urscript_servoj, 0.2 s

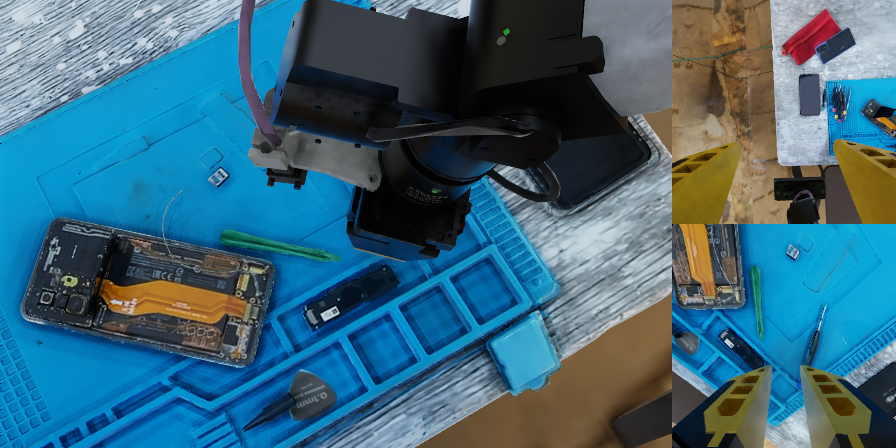R joints 52 104 69 -42 2 3, 235 -110 53, 17 16 -97, 75 -66 2, 29. L joints 13 78 98 -84 6 12, 275 443 307, 46 -1 -89, -2 -100 0, 94. Camera 56 30 667, 28 -16 -95, -50 -87 0
servoj([0.9082, 1.8069, 1.2076, -0.7401, 0.0351, 0.0538]) # right
rq_move(177) # right
servoj([0.2260, 1.3548, 1.7177, -1.4655, 0.1130, 0.2127]) # left
rq_move(0) # left

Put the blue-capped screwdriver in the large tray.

servoj([0.8607, 1.7527, 1.1316, -0.6415, 0.0539, 0.1357]) # right
rq_move(176) # right
